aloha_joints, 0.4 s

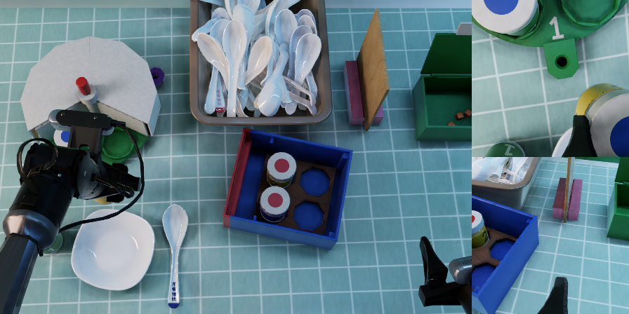R joints 9 33 -16 6 15 -6, 226 -254 191, 87 16 -47, 19 -98 0, 70. L joints -10 91 -63 1 51 -3, 339 241 116, 24 -2 -97, -12 -99 -1, 47. Camera 53 40 1034, 33 0 -94, -1 -100 0
[-0.183, 1.594, -1.101, 0.011, 0.891, -0.051, 0.47, 0.162, 0.570, -0.279, 0.097, 0.260, -0.100, 0.70]

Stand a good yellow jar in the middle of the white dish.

[-0.230, 1.257, -0.688, -0.027, 0.757, 0.044, 0.01, 0.162, 0.570, -0.279, 0.097, 0.260, -0.100, 0.71]
